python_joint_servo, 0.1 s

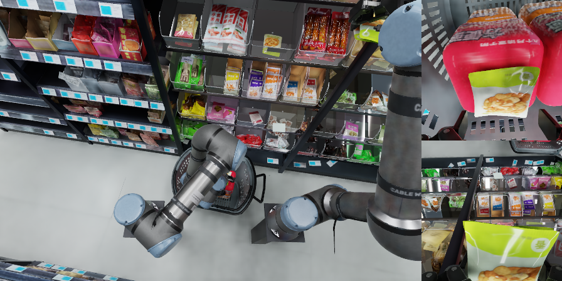R joints -68 -73 -53 -118 76 -153, 359 -380 1387, 48 -6 -88, 14 99 1, 77. L joints -128 -173 -117 47 101 -200, 333 -60 349, 46 -13 -88, 28 96 1, 88. Camera -171 -4 1775, 47 2 -88, 3 -100 -1
right.servo_j([-1.193, -1.276, -0.929, -2.062, 1.332, -2.678])
right.gripper.move(0.077)
left.servo_j([-2.240, -3.019, -2.050, 0.819, 1.759, -3.486])
left.gripper.move(0.088)

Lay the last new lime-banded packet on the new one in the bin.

right.gripper.move(0.076)
left.servo_j([-2.240, -3.044, -2.028, 0.823, 1.760, -3.485])
